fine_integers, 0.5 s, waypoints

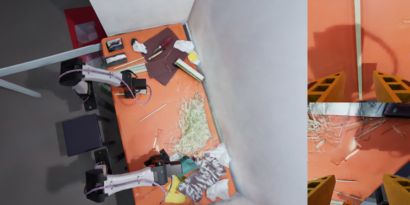R 318 -246 125, 0 20 -98, -94 -33 -6, 67. L 276 162 37, -1 0 -100, -25 -97 0, 39. Camera 340 -128 1067, 5 18 -98, 96 -27 0
31828,-24643,12548,-24293,17124,1788,6694,27594,16170,3716,-31141,3958,99,3866

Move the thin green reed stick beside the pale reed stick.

31828,-24643,12548,-24294,17124,1788,6822,27563,16381,77,-31175,3969,167,3754
